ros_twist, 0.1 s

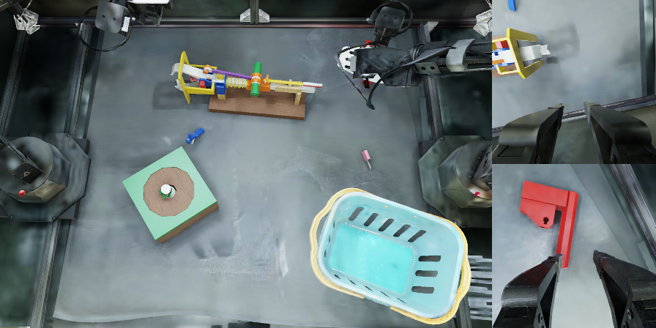R 253 -290 62, 44 -39 -81, -43 -88 19, 31. L 300 219 175, 0 -1 -100, 24 97 -1, 24. Camera -248 -5 862, 32 2 -95, 2 -100 -2

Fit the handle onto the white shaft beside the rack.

right_twist: {linear: {x: 0.027, y: 0.013, z: 0.001}, angular: {x: 0.13, y: -0.43, z: -0.29}}
right_gripper: {position: 0.031}
left_twist: {linear: {x: 0.000, y: 0.000, z: 0.000}, angular: {x: 0.00, y: 0.00, z: 0.00}}
left_gripper: {position: 0.022}
